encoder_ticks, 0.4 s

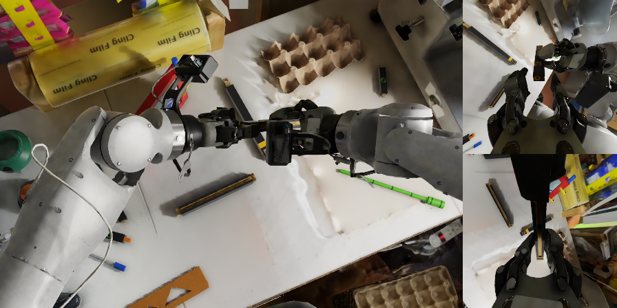R joints 81 -33 -70 -117 -9 -19 19, 469 -201 212, 58 50 -64, 81 -36 46, 19. L joints 137 80 -147 -69 -80 -10 -47, 469 -132 264, 0 -79 -62, -58 -50 64, 42. Camera 200 2 1063, 28 -12 -95, -39 -92 0
2973,1671,1252,712,1948,1828,2259,19,3611,2955,380,1259,1138,1932,1511,42

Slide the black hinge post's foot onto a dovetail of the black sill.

2973,1671,1252,712,1948,1828,2259,3,3619,2968,380,1264,1138,1933,1522,43
